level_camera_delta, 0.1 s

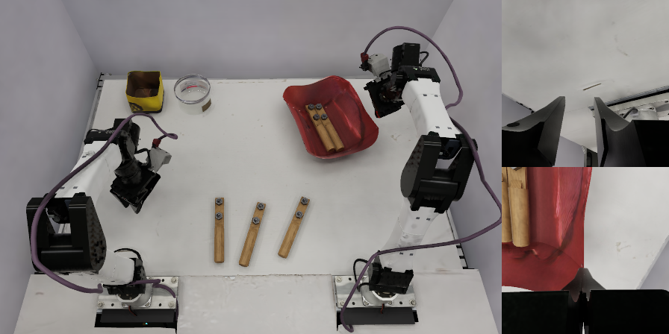R 371 822 637, -7 87 48, 90 -15 40, 0. L -315 875 374, -1 100 -1, 86 0 -50, 34. Camera 978, 0 87 49, 100 0 0

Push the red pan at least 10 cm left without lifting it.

R524505540506524515500 L500500500500500500501
